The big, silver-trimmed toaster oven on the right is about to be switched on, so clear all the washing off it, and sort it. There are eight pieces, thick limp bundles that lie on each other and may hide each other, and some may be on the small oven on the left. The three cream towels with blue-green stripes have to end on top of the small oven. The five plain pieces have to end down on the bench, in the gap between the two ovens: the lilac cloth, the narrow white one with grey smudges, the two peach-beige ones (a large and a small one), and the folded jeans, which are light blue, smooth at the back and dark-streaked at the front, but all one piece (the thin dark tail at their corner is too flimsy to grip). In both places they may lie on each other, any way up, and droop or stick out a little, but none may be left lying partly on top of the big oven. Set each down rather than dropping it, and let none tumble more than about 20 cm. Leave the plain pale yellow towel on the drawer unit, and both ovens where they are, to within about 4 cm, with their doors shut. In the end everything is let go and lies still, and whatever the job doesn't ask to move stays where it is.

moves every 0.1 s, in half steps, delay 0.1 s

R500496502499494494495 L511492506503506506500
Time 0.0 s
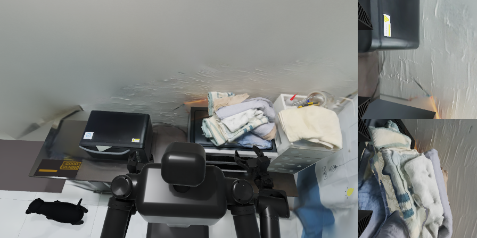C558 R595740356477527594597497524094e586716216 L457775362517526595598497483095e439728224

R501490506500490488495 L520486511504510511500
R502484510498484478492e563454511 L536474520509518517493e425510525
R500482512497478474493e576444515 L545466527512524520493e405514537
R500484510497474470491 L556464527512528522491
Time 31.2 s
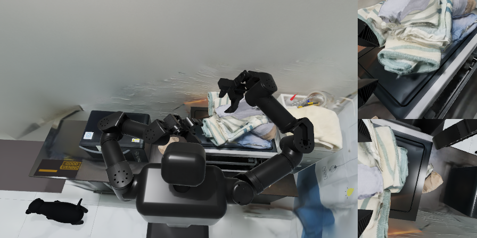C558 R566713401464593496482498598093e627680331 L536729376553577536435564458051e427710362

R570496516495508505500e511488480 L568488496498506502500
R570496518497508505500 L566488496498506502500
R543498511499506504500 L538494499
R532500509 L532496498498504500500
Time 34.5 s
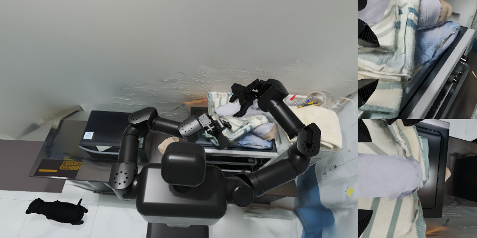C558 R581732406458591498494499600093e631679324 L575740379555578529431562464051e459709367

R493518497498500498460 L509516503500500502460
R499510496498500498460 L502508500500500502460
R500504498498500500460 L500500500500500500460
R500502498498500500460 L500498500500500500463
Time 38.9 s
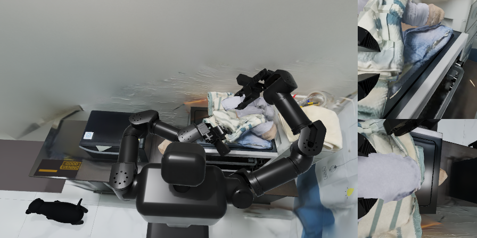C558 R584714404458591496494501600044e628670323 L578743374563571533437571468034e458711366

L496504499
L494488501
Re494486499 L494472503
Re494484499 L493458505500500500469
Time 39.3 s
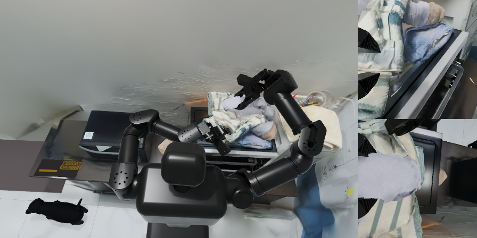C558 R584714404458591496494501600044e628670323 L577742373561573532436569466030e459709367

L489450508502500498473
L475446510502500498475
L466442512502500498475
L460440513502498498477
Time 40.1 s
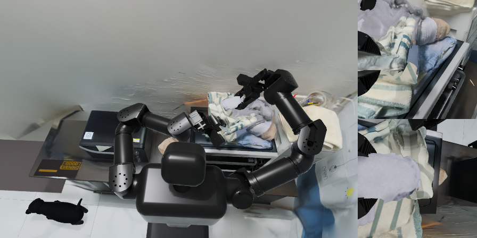C558 R584714404458591497494501600044e628668322 L565724376561573531435568466023e449700367

Re494486499 L465430518
Re494486499 L469428520500498500490
L471428521500496502490
L472426523
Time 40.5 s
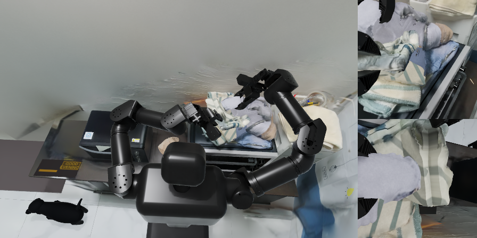C558 R584714404458591496494501600044e627667322 L559712379559574531434567465023e444694367

L484454515
L484454515500498500490
L480448514499498504490
L479436520
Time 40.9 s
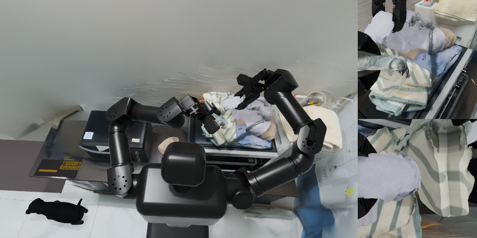C558 R584714404458591496494501600044e627666322 L554702381557576531433565464023e442689366

L482450513
Re494488499 L486462513500498500490e489472494
Re494486499 L490468510e493472493
L492472510
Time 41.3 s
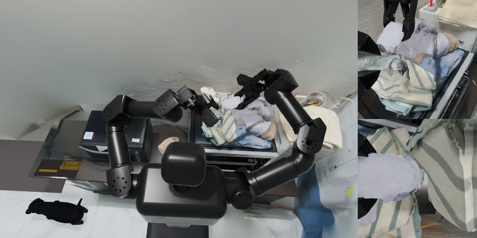C558 R584714404458591496494501600044e627665322 L551694383556576531433565463023e440684365

L493478507
L493480507500498500490
L495482507
L497484505
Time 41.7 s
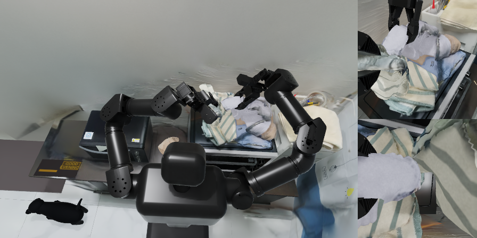C558 R584714404458591496494501600044e627665322 L549690385556577532433564462023e439681364

L496486503
L496486503
L497486505
L499490504
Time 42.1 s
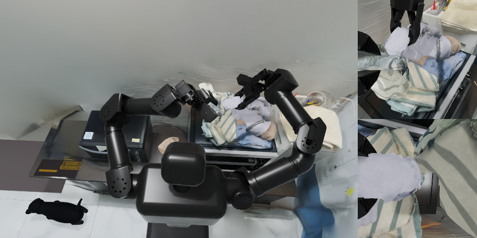C558 R584714404458591496494501600044e626665322 L548688385556577532433564462023e439680364

Re494490501 L498494502e497488496
Re494490501 L498496502e497490496
L499496504
hold
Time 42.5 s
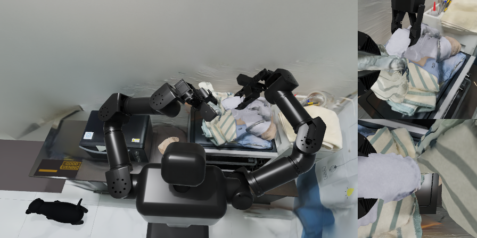C558 R584714404458591496494501600044e626664321 L548687385556577532433564462023e438679363

hold
hold
hold
hold
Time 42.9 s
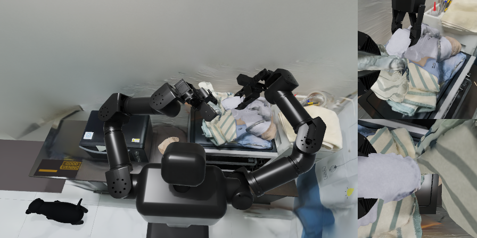C558 R584714404458591496494501600044e626664321 L548687385556577532434564462023e438679363

hold
hold
L494502501
L486502502500498502490
L475506506
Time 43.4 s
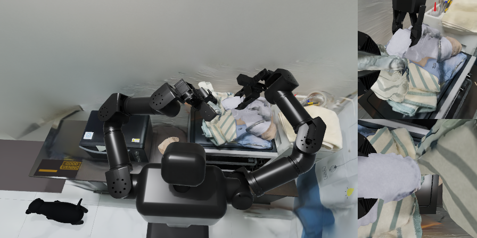C558 R584714404458591496494501600044e626663321 L547687386556577532434564462023e437679363

L467506508500496500490
L457508510500494500490
L451508509
R506492501500504502490 L441510512500494502490
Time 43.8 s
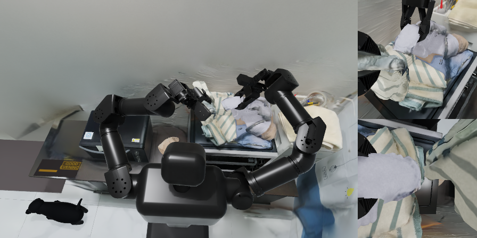C558 R584714404458591496494501600044e626663321 L540688388554577535434564461023e432680362

R512486500501506504490 L434514516500492502490
R514482500501506504490 L433512514500494502490
R520476498501508506490e503494485 L431512514500494502490
R526470499502512510490 L431512514502494500490
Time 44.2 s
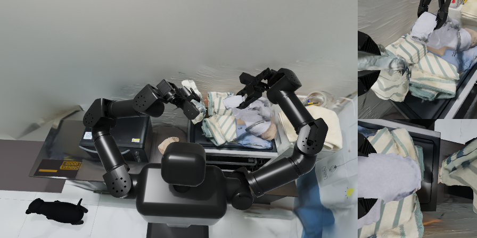C558 R586711404456590498497501600044e627663320 L527690391551577538435564458023e421683358

R531468501502514510490 L431514514502494500490
R530466499502514510490 L431514514500494502490
R528462497504516511490 L431514514500494502490
R526462497504516511490 L433514514500492502490
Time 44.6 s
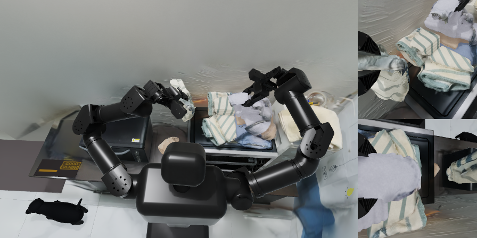C558 R592705404450587504507499600044e628663316 L512692395549577542437564456023e410687352

R522462496504516511490 L433516514500492502490
R519462495502518514490 L431516514500494502490
R517462493504518513490 L431516514500494500490
R513464494504518513490 L431514514500494500490
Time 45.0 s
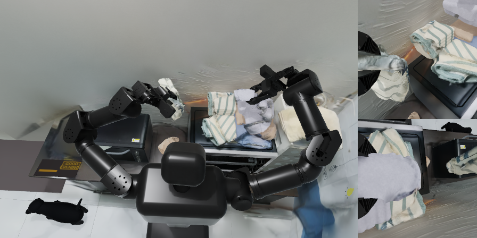C558 R597696403443581514521498598044e631664311 L496696399545577545439564453023e399691344

R507462493504516513490 L431516514498494502490
R507464493504516513490 L432516516498494502490
R506462491504516513490 L432516516498494502490
R506462491504518513490 L432516516500492500490
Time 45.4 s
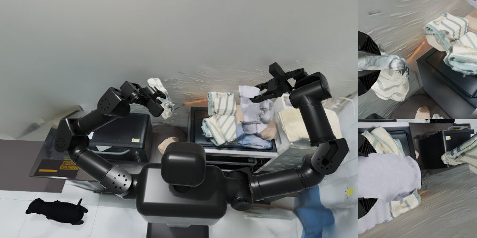C558 R598689402438575523533498594044e634666306 L482699402542578547439562451023e392694335

R505460493504516513490 L432518516500492500490
R505462493504516513490 L431520514498494502490e477518463
R505462493504516513490 L431518514498494502490e480518467
R505462491504514511490 L432518516498494502490
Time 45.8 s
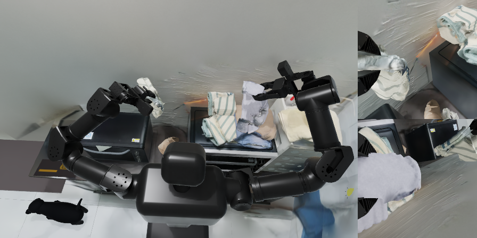C558 R600682401435568533545500589044e635668302 L468702405539578549440562449023e386696327

R503472493503510508490 L430520516498494502490
R501482496503506506490 L430520516498492502490
R502488498503504504490 L432518516498492502490
R502492498 L432518516500494502490
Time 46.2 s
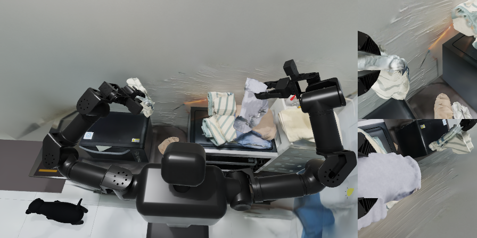C558 R600678400434565538550501586044e636668300 L454705408535579550441560446023e383697320

R500494498 L430522516498494502490
L430522516498492502490
L432522516498494502490
L429522515498494502490
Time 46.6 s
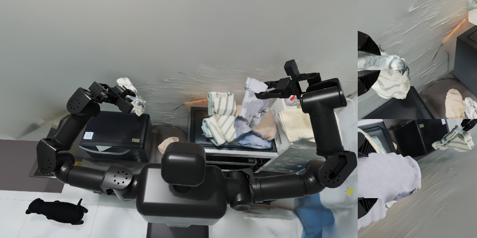C558 R600678400434565538550501586044e636669300 L442708411532579552442560444023e381697315

L432522516498492502490
L431522512498494502490
L430524508498494502490
L428526509498492502490
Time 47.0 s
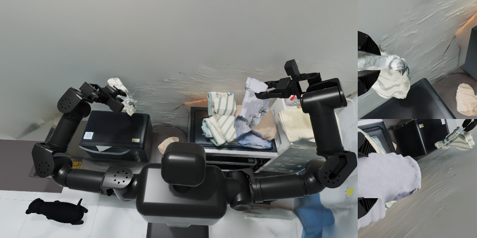C558 R600678400434565538550500586044e636669300 L428712414528580553443558442023e380697311

L435532499
L437536489498496500490
L436538485
L445542477
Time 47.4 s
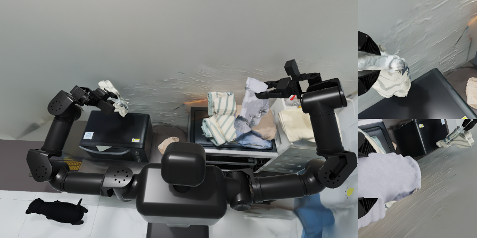C558 R600678400434565538550500586044e636669300 L415718414526580554445558440023e379696305

L450546468
L451550462496498503490
L453550462494496503490
L458550459494498503490
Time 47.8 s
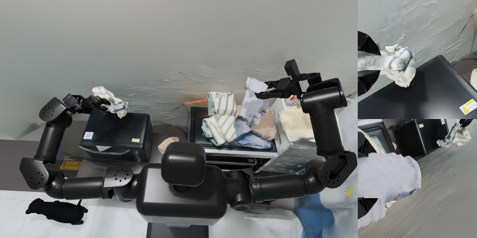C558 R600678400434565538550500586044e636669300 L404726408525581554445557439023e378694296

L460550460e503470459
L460552460494498503490e504468463
L458558459491496506490
L464554460491498506490
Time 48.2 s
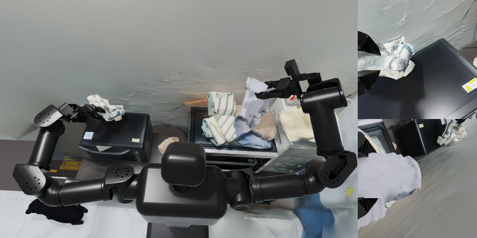C558 R600678400434565538550500586044e636669300 L396736400522582552444555438023e378690288

L466558459491498506490
L469558461492498503490
L471560461491498504490
L474564466492498503490
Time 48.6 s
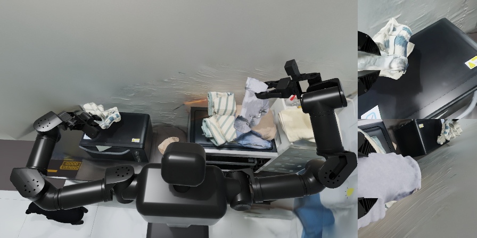C558 R600678400434565538550500586044e636669300 L388748392518586548443549434023e379688283

L476568470
L481558473
L483558475
L481566475e502490500
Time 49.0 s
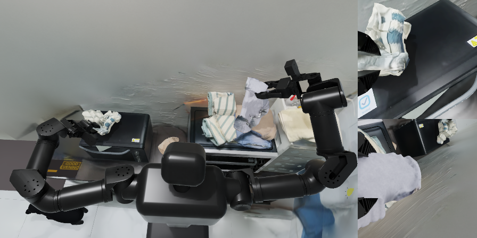C558 R600678400434565538550500586044e636669300 L384758388517586548443548433023e379687282

L484558476e502488502
L491530485494498501533
L501512494496498501533
L504504499500500500528
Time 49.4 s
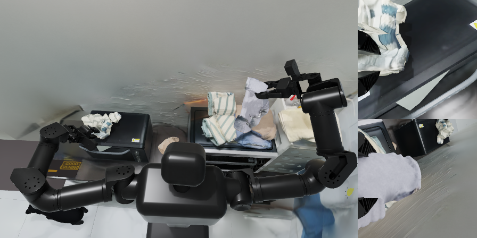C558 R600678400434565538550500586044e636669300 L381767385516587547443547432034e379686282

L502502498500500500513
L499502496
L499502496
L499482492
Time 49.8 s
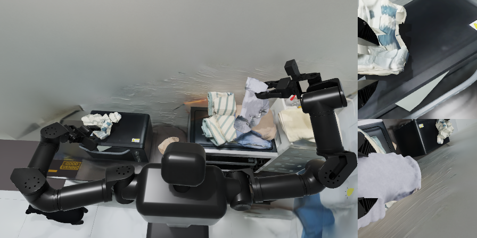C558 R600678400434565538550500586044e636669300 L381766385516587547443547433054e380685281

L498462486
L494444489
L496436491
L495428495
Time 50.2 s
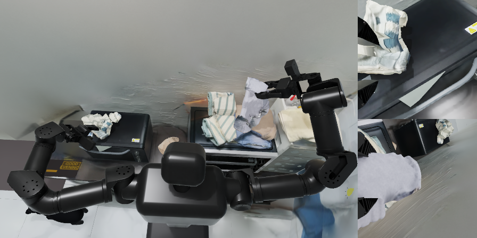C558 R600678400434565538550500586044e636669300 L381759382516587546443546432054e380683279

L495430497
L496438499
L496462501
L498470502e504482501
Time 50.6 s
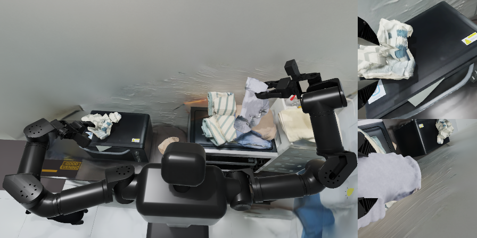C558 R600678400434565538550500586044e636669300 L380746381516587546443547432054e382680277

L500470500e504482501
L498470500
L498476500
L498480500
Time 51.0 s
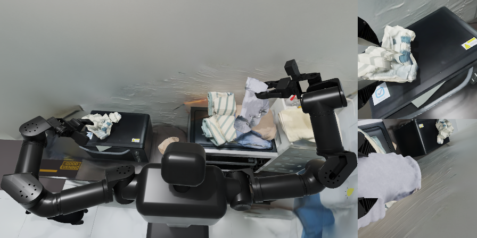C558 R600678400434565538550500586044e636669300 L380742381516587546443547432054e382678276

L498484500
L500486500
L500486500
L498486500
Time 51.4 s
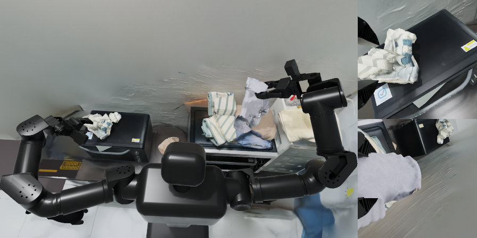C558 R600678400434565538550500586044e636669300 L380739381516587547443547432054e382678276

L498486500
L500490500
L500496500
hold
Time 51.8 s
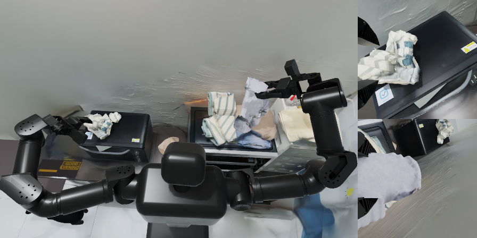C558 R600678400434565538550500586044e636669300 L380737381516587547443547432054e382677276

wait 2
R492500499
R486500498
R473500499
R467500498500498502490
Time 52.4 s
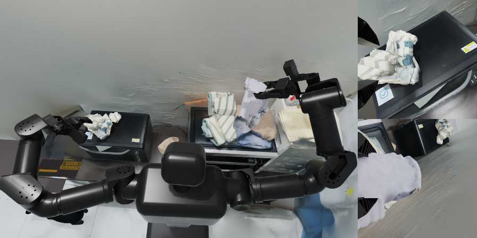C558 R598678400434565538551501586044e636669300 L380737381516587547443547432054e382677276

R457500495
R451502499
R440502496500496500490
R434502495
